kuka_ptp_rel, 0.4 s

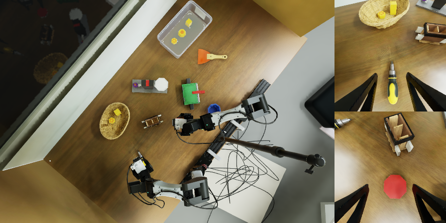R joints 57 104 59 -8 10 15, 260 112 73, 45 41 -80, 64 -77 -4, 81. L joints 46 93 52 -28 39 59, 305 415 104, 65 -24 -72, -35 -94 0, 54. Camera 314 157 1424, 4 -5 -100, -77 -64 0

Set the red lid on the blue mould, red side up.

R: PTP_REL {A1 -0.31, A2 1.76, A3 -0.93, A4 3.08, A5 -0.07, A6 -0.32}
R: GRIP(82.3)
L: GRIP(54.7)
